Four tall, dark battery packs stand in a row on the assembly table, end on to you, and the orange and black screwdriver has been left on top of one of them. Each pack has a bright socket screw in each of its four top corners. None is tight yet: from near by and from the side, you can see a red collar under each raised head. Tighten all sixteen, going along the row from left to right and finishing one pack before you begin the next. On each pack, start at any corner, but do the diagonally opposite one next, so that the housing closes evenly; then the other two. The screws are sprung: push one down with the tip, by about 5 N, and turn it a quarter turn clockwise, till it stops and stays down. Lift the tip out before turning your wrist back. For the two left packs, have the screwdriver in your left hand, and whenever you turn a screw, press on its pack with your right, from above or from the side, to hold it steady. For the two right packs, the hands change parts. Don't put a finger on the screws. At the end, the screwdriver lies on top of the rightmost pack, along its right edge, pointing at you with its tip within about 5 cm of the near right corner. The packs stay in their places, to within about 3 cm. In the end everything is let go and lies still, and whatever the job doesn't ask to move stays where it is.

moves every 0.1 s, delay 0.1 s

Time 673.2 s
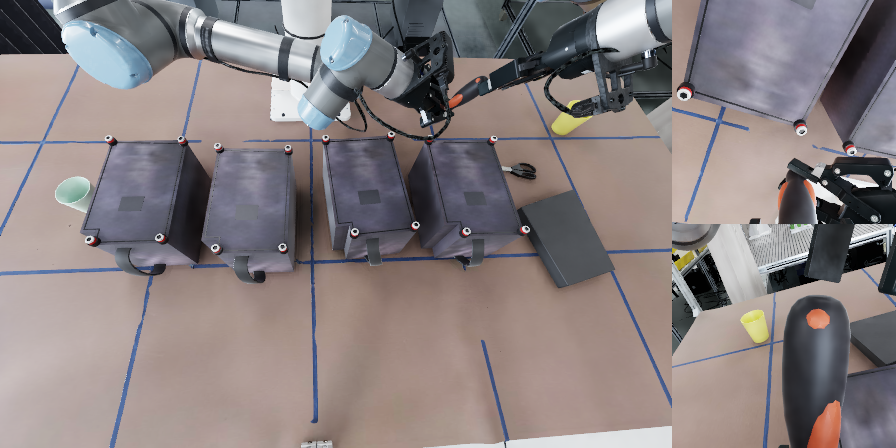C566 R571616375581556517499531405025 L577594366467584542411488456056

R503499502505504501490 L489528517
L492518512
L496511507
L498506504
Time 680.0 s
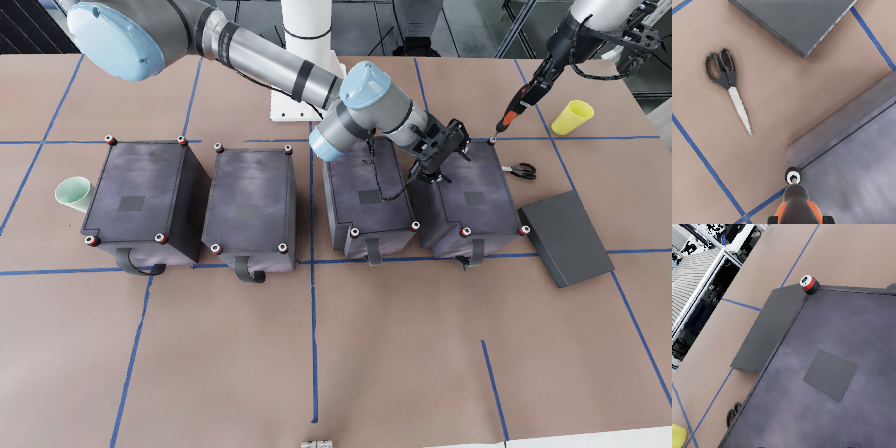C566 R577630344578561491444564448056 L605607372499600502445501416033

R498503500
R498503500
R498503500
R498503500
R498503500
R498503500
R498503500 L500502499500510500490
R498503500 L501504499500520500490
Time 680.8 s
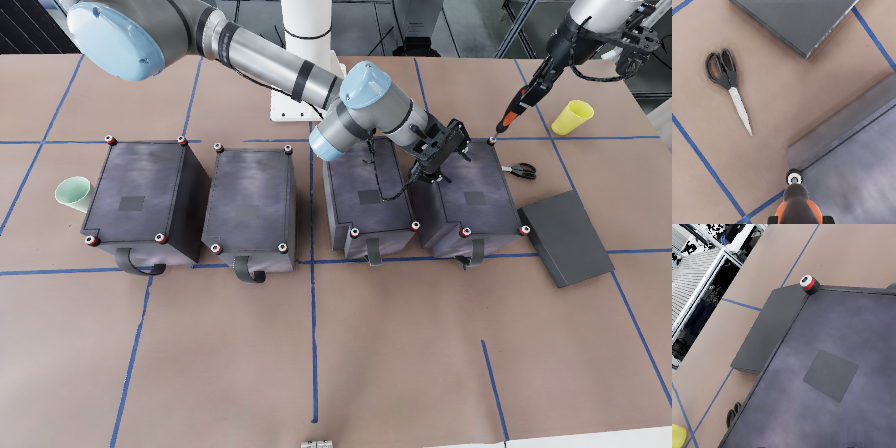C566 R577630344578561491444564448056 L606608372499600502445501416033

R498503500 L501504499501545500490
R498503500 L500503499500567500490
R498503500 L500502499501584500490
R498503500 L501502500501595500490
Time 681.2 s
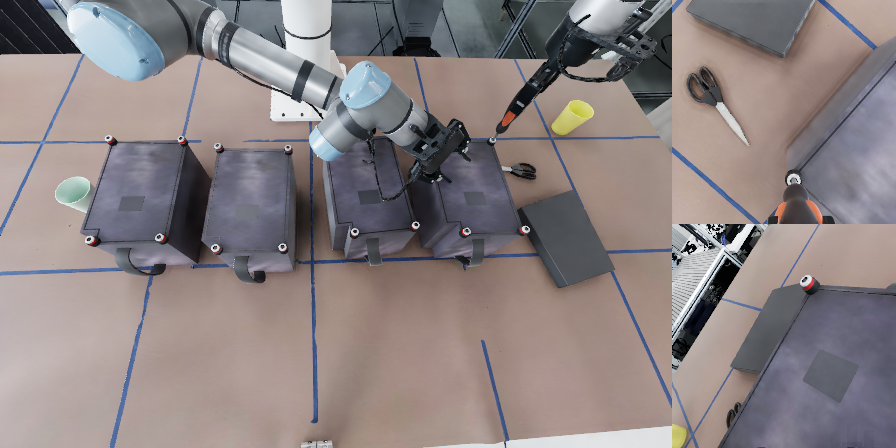C566 R577630344578561491444564448056 L606608371500600502417501444033

R498503500 L501502500501602500490
R498503500 L501502500501607500490
R498503500 L501502500500612500490
R498503500 L500501501500617500490
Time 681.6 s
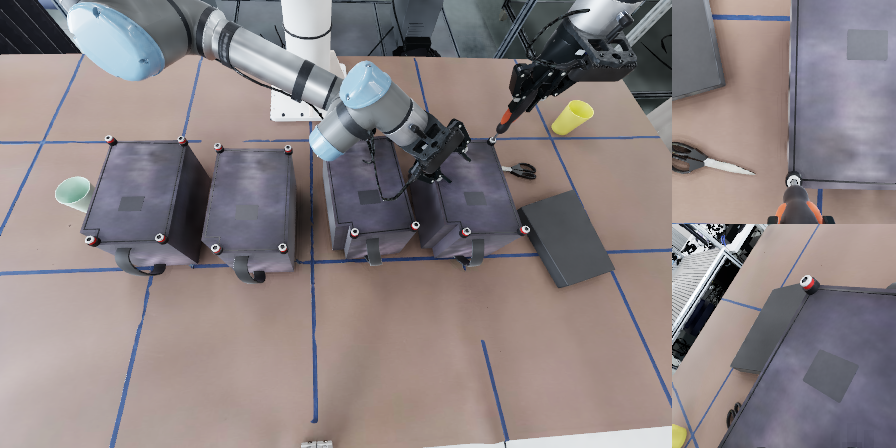C566 R577630344578561491444564448056 L606608371501600502401501511033

R498503500 L500501501500597500490
R498503500 L500501501500577500490
R498503500 L501501501500556500490
R498503500 L501501501500536499490
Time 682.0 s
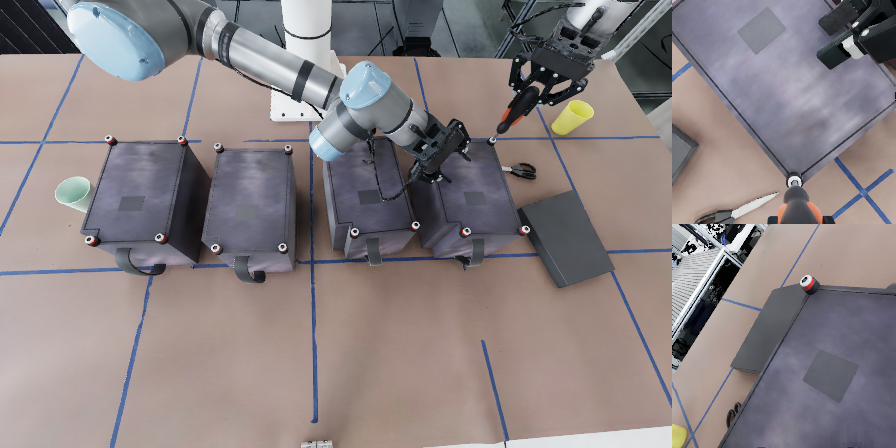C566 R577630344578561491444564448056 L606609371501600500429501571033

R498503500 L501501501500519499490
R498503500 L501501501500509499490
R498503500 L501501501501504499490
R498503500
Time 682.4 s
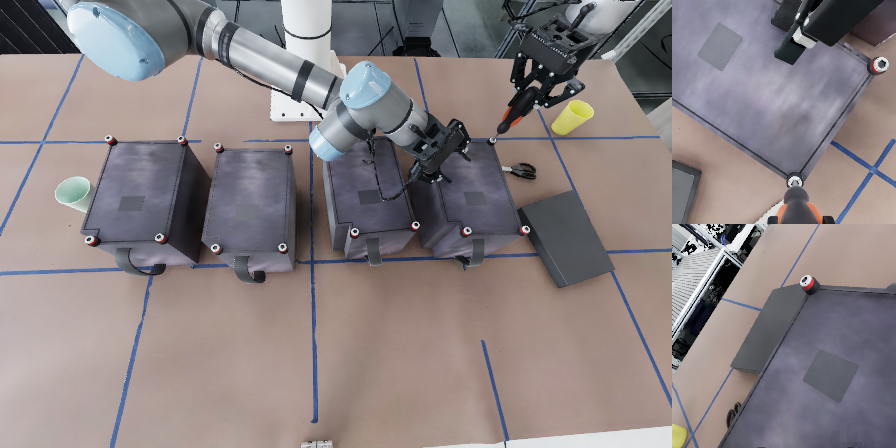C566 R577630344578561491444564448056 L606609371502600500442501581033

R498503500
R498503500
R498503500
R498503500
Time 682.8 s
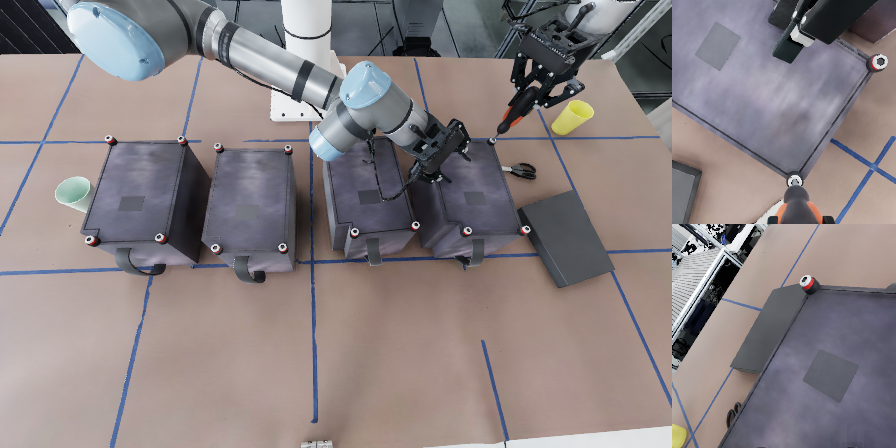C566 R577630344578561491444564448056 L606609371502600500442501582033

R498503500
R498503500 L500500500
R498503500 L497491494500495500490
R498503500 L494482487500490500490
R498503500 L482479460500467500490
R498503500 L471478435500446501490
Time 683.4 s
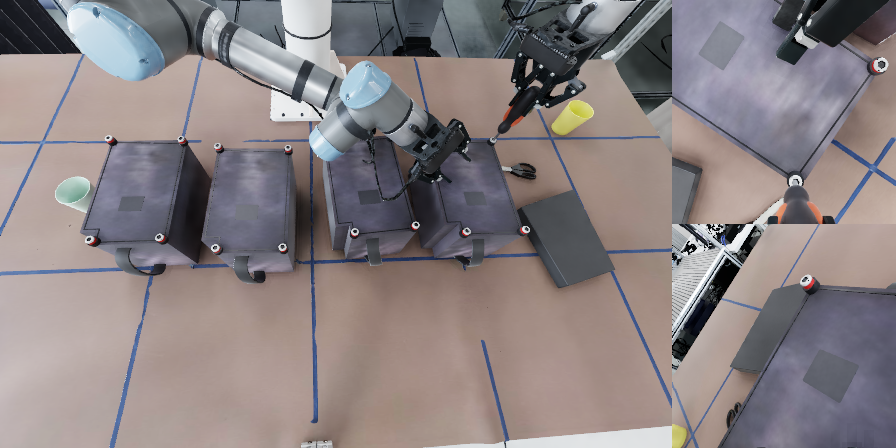C566 R577630344578561491444564448056 L605607369503600501438501578033

R498503500 L461483415501426501490
R498503500 L455487403501413501490
R498503500 L452490397501405500490
R498503500 L451493395501402500490
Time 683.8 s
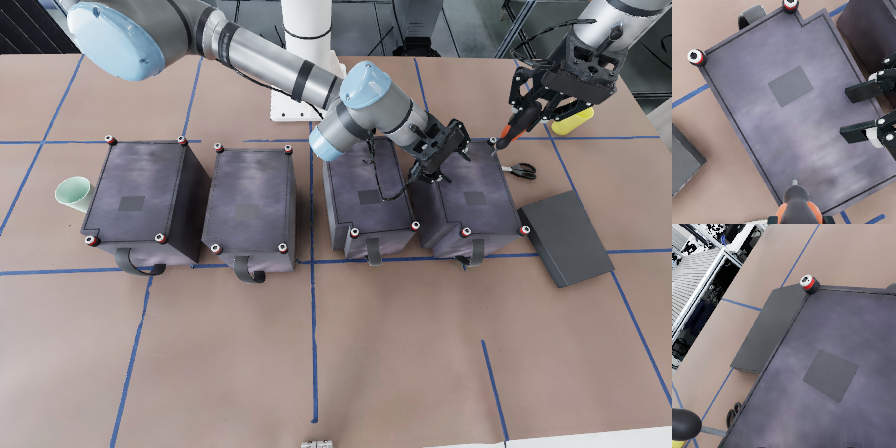C566 R577630344578561491444564448056 L596604349501600503404500527033

R498503500 L449495392501400500490
R498503500 L448497389501399500490
R498503500 L452503398501410500490
R498503500 L456508407501420500490
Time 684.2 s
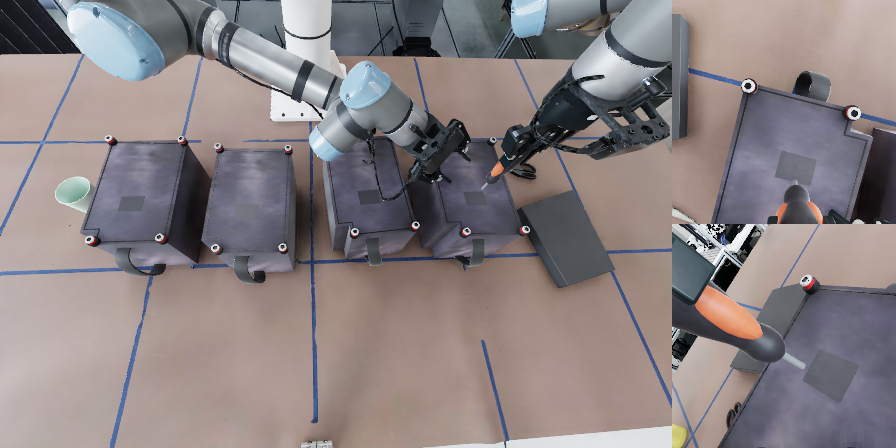C566 R577630344578561491444564448056 L586603325499600504411501453033

R498503500 L467508430501441500490
R498503500 L478507454500462500490
R498503500 L487504474500479500490
R498503500 L493502487500490501490
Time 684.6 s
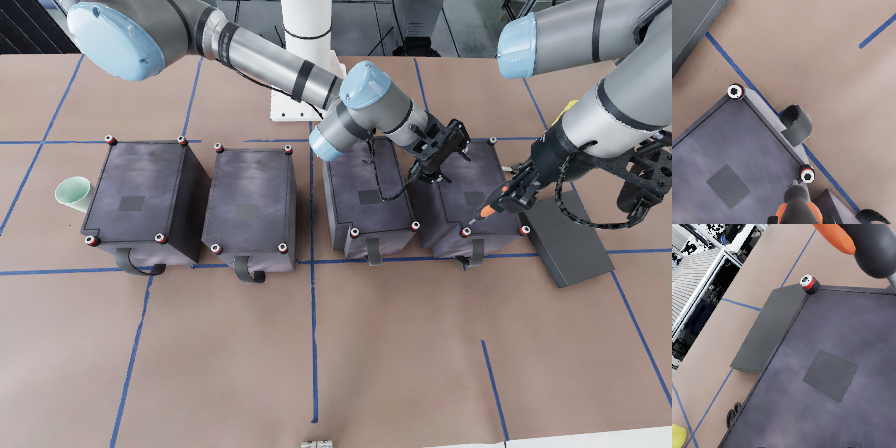C566 R577630344578561491444564448056 L578606309498600504442502418033

R498503500 L496500493500495501490
R498503500 L498499497
R498503500 L499498498
R498503500 L499498498
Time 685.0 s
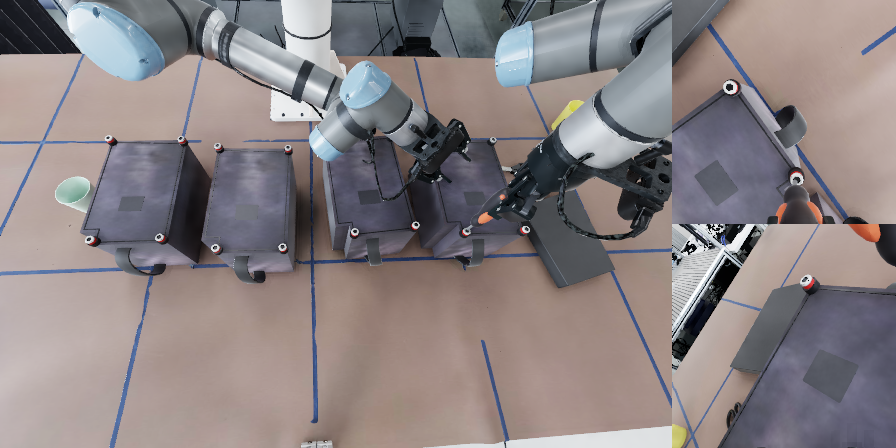C566 R577630344578561491444564448056 L578606308497600504446502416033

R498503500 L499498499
R498503500 L499498499
R498503500
R498503500
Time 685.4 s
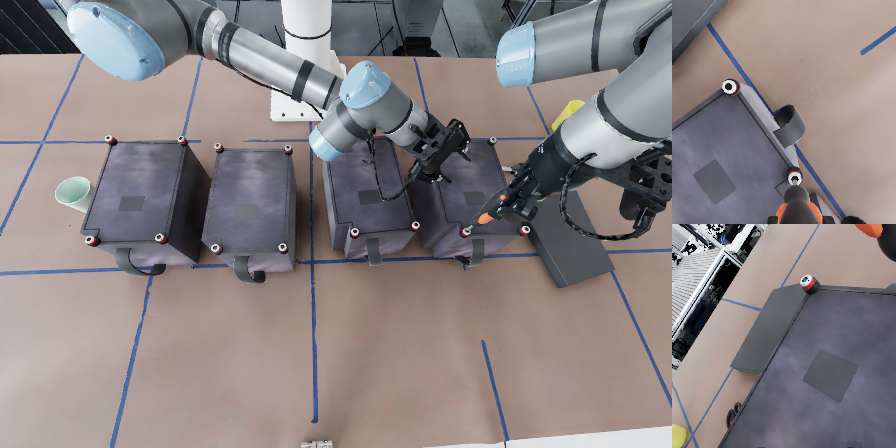C566 R577630344578561491444564448056 L577606308497600504446501416033

R498503500
R498503500
R498503500
R498503500 L501502500
R498503500 L502503500
R498503500 L502505500
R498503500 L502506500
R498503500 L502508500
R498503500 L501508500
R498503500 L500507501
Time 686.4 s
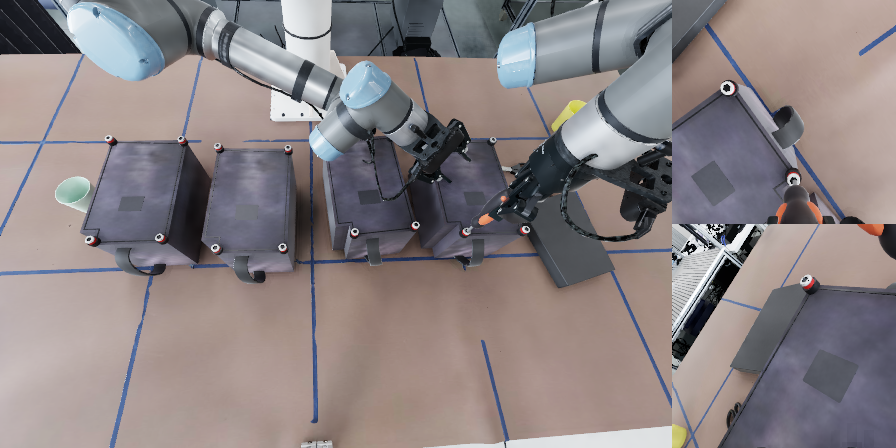C566 R577630344578561491444564448056 L578606307496600503446501416033

R498503500 L500506501
R498503500 L501504501
R498503500 L501504501
R498503500 L501503501
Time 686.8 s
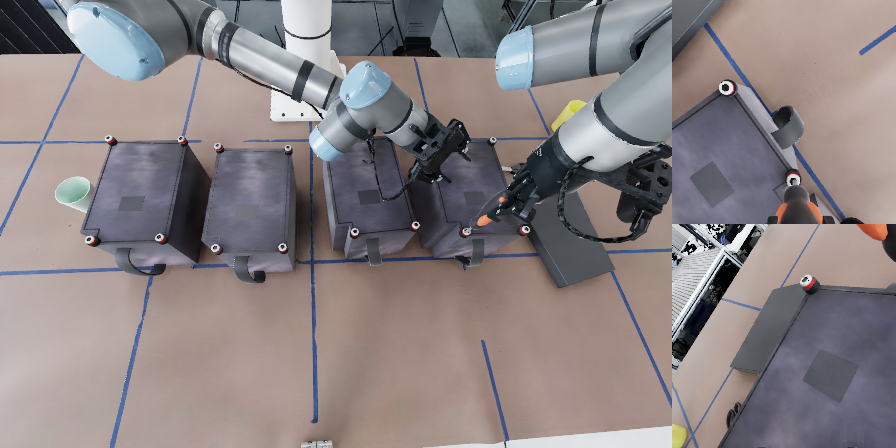C566 R577630344578561491444564448056 L578607307496600503446501416033

R498503500 L501503501
R498503500 L500502501
R498503500
R498503500
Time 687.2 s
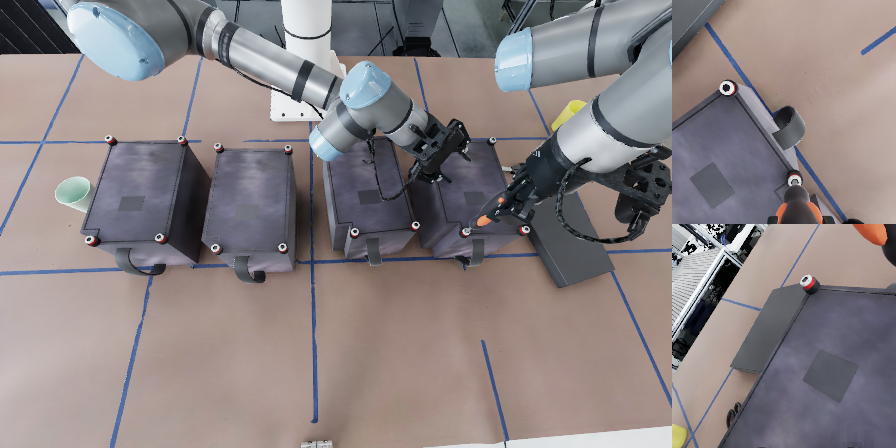C566 R577630344578561491444564448056 L578608308497600504446501416033

R498503500
R498503500
R498503500
R498503500 L500502500500510500490
R498503500 L499504500499521500490
R498503500 L499504499499546500490
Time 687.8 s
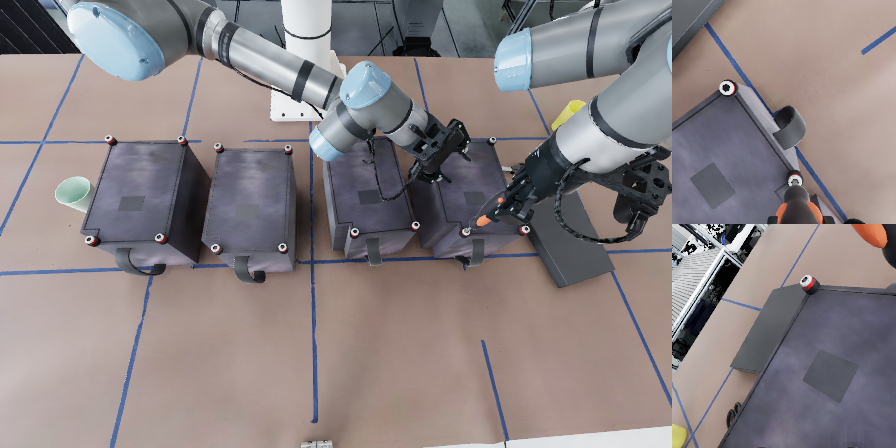C566 R577630344578561491444564448056 L578608308497600504443501418033

R498503500 L498504499499567500490
R498503500 L498502498500585500490
R498503500 L498502499500595500490
R498503500 L497502499500602499490
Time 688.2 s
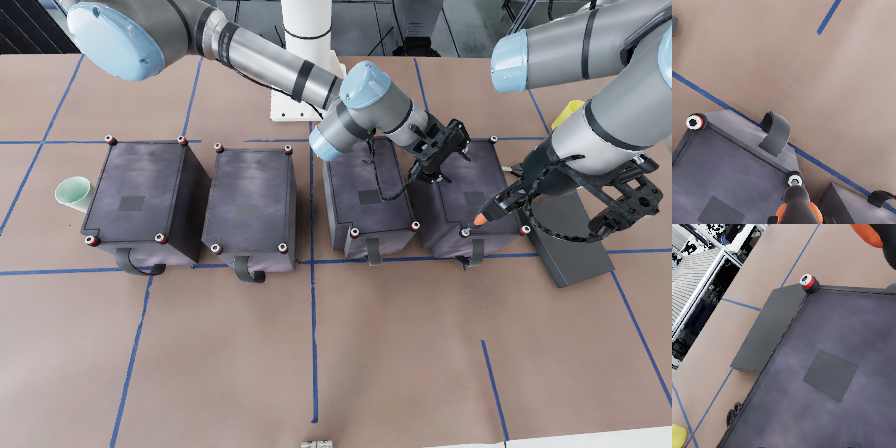C566 R577630344578561491444564448056 L578609307499600504409500459033

R498503500 L497502500500607499490
R498503500 L497502501500613499490
R498503500 L497502502500618499490
R498503500 L498502502501597499490
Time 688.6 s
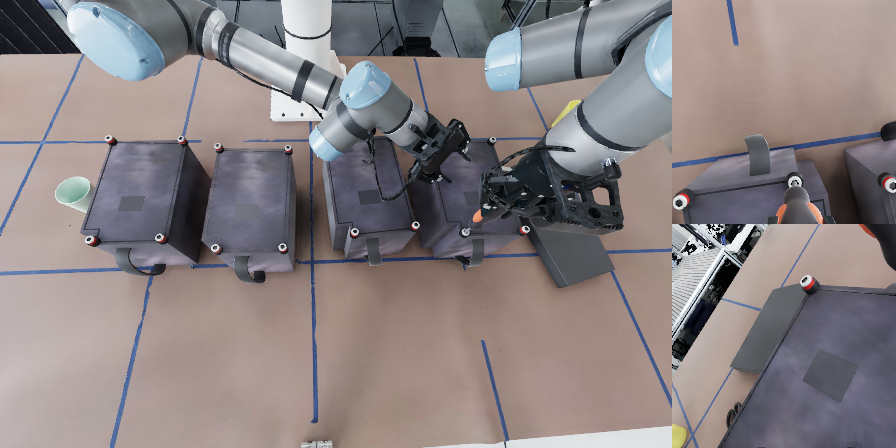C566 R577630344578561491444564448056 L577609307502600503404501529033

R498503500 L499502502501576499490
R498503500 L500502502501556499490
R498503500 L500502501501536499490
R498503500 L501501501501519500490
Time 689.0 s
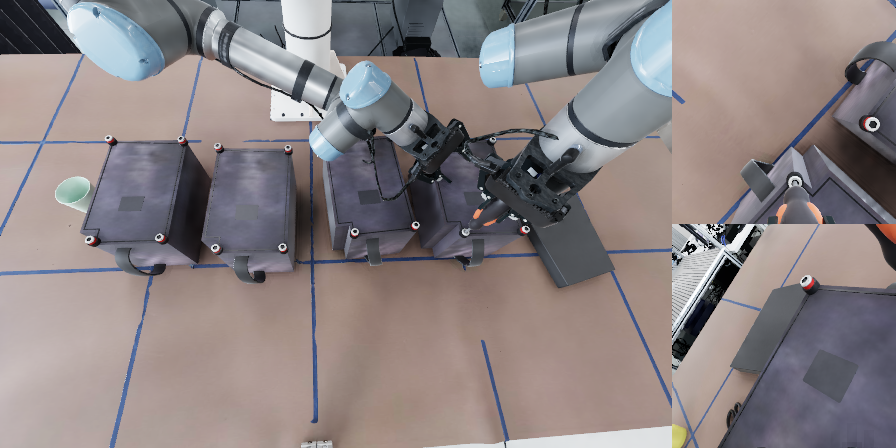C566 R577630344578561491444564448056 L576609307503600502436501577033

R498503500 L501501501501509500490
R498503500 L501501501500504500490
R498503500 L501501501
R498503500 L501501501
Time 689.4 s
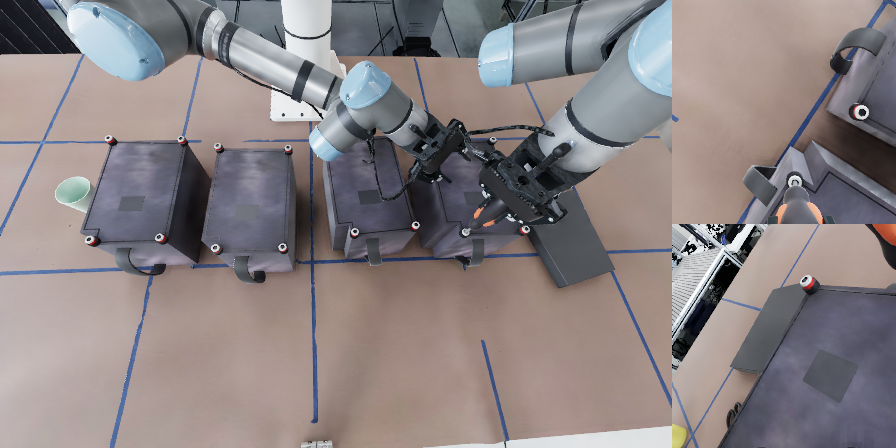C566 R577630344578561491444564448056 L576609307504600502442501581033

R498503500 L501501501
R498503500
R498503500
R498503500
R498503500 L501500500
R498503500 L505491501501494500490
R498503500 L509482501501489500490
R498503500 L524479502500465500490
R498503500 L536477501500444500490
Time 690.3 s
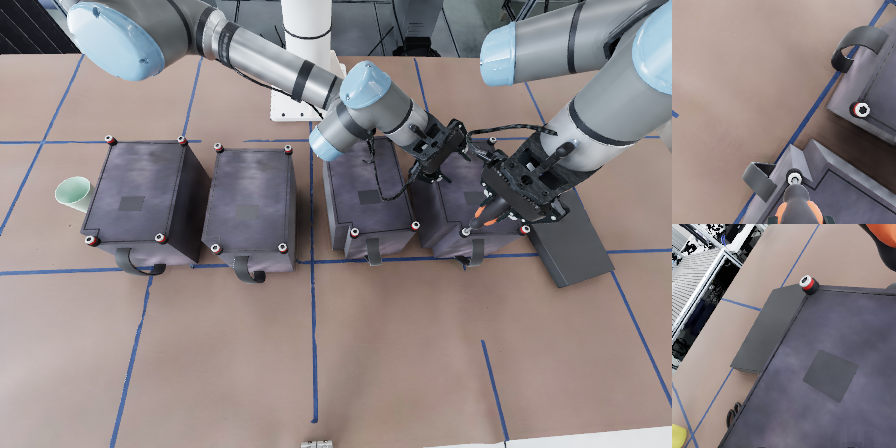C566 R577630344578561491444564448056 L578607308504600502437500578033

R498503500 L545482502499426500490
R498503500 L552487503500414500490
R498503500 L554492503500408500490
R498503500 L555494503500405500490
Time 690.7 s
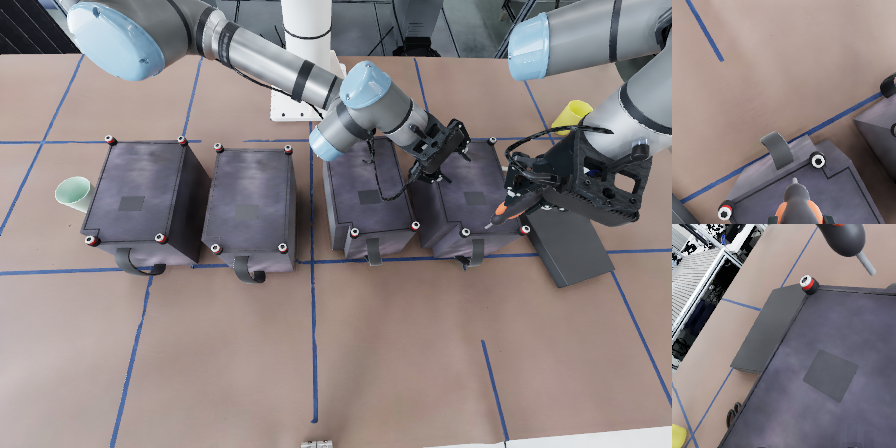C566 R577630344578561491444564448056 L589603308502600504404501526033

R498503500 L556497503500403500490
R498503500 L557498503499403500490
R498503500 L552504503499413500490
R498503500 L548509502499423500490
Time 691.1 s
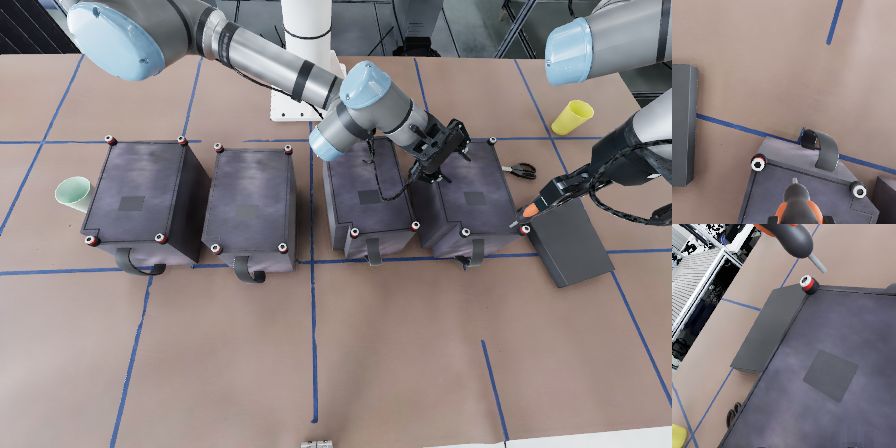C566 R577630344578561491444564448056 L602603309499600504413501451033

R498503500 L535510502500444500490
R498503500 L523508501500464500490
R498503500 L513506500500480500490
R498503500 L507503500500490500490
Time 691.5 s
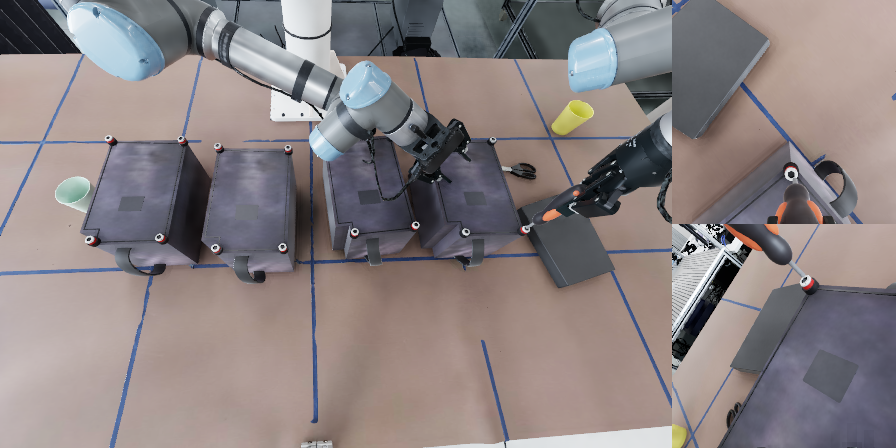C566 R577630344578561491444564448056 L609605310498600503443501418033

R498503500 L503501499500496500490
R498503500 L502500499
R498503500
R498503500
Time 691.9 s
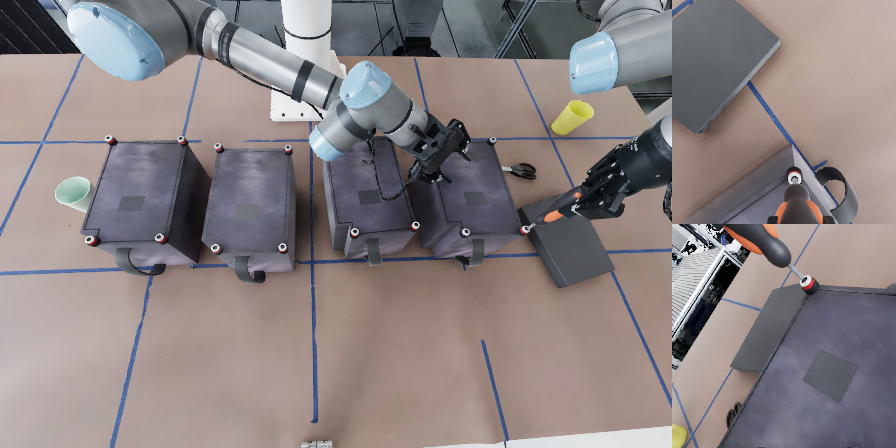C566 R577630344578561491444564448056 L610606310498600503446501416033

R498503500
R498503500
R498503500
R498503500
R498503500
R498503500 L498501501
R498503500 L498502501
R498503500 L498503501
R498503500 L498504501
R498503500 L498506502
R498503500 L499507502
R498503500 L500506501
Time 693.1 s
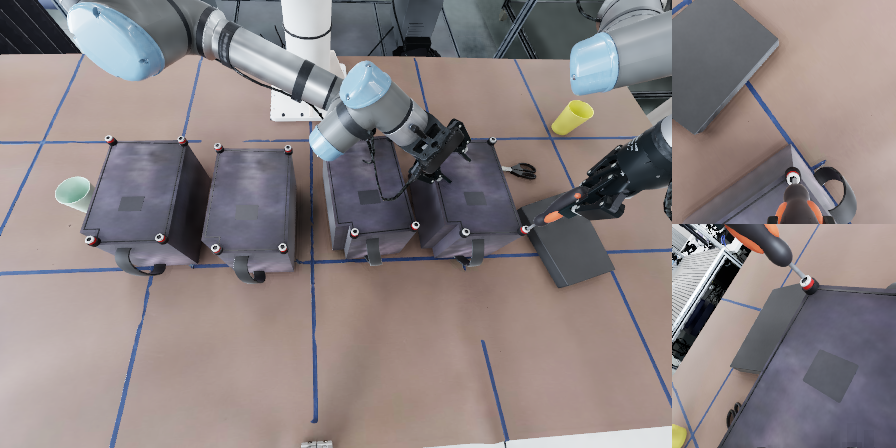C566 R577630344578561491444564448056 L610606310497600503445501416033

R498503500 L500505501
R498503500 L500504501
R498503500 L500503501
R498503500 L500503501
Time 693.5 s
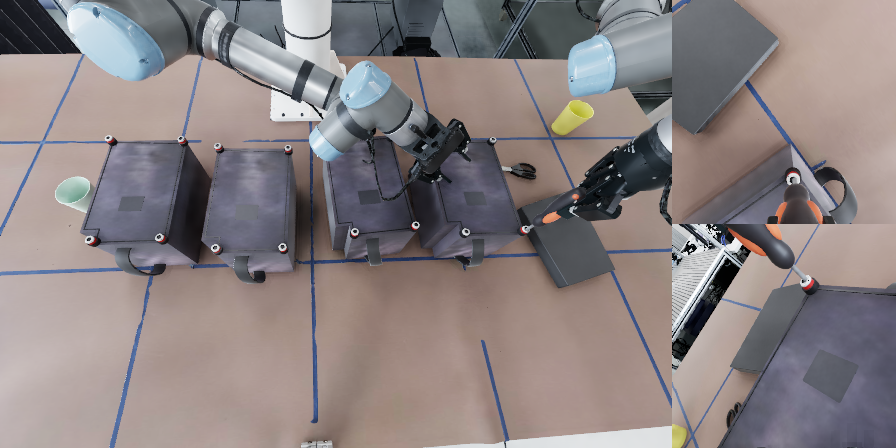C566 R577630344578561491444564448056 L610607310497600503445501416033

R498503500 L500502501
R498503500
R498503500
R498503500
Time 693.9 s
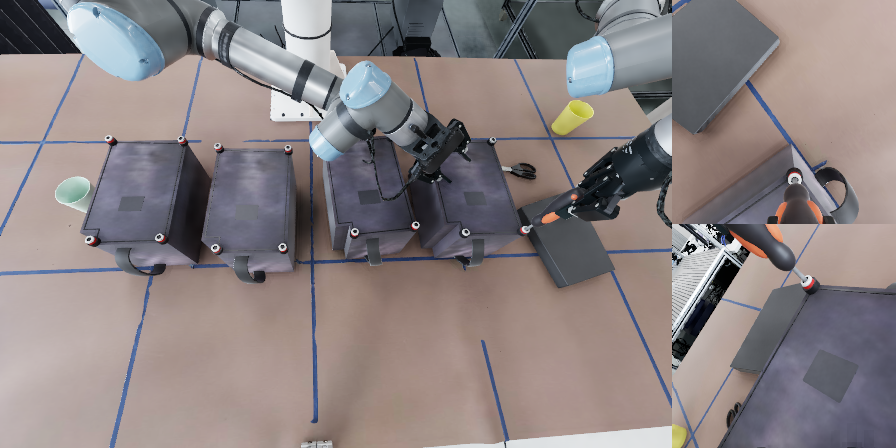C566 R577630344578561491444564448056 L610608310498600503445501416033

R498503500
R498503500
R498503500 L500502500500503500490
R498503500 L500505500500506500490
R498503500 L500505500500513500490
R498503500 L500504500500519500490
R498503500 L500503500500542500490
R498503500 L500501500500563500490
